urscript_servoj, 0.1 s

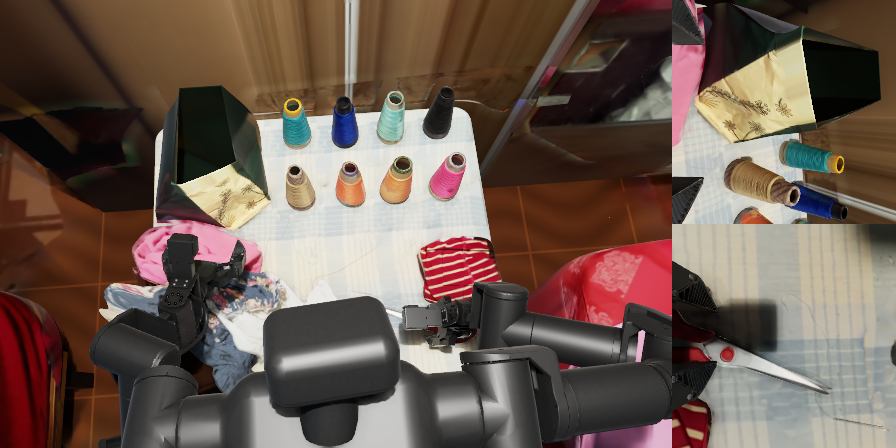R joints -8 -76 62 -139 -4 51 28, 180 -232 15, 1 21 -98, 100 -3 0, 46. L joints 23 17 16 -160 47 80 20, 363 223 230, 78 -12 -62, -16 -99 0, 108. Camera 27 -20 1331, 30 -1 -95, -7 -100 -1
servoj([-0.1372, -1.3260, 1.0777, -2.4240, -0.0781, 0.8934, 0.4832]) # right
rq_move(146) # right
servoj([0.4022, 0.3031, 0.2819, -2.7901, 0.8249, 1.3969, 0.3485]) # left
rq_move(0) # left

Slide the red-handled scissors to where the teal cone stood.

servoj([-0.1378, -1.3333, 1.0765, -2.4146, -0.0789, 0.8767, 0.4845]) # right
rq_move(221) # right
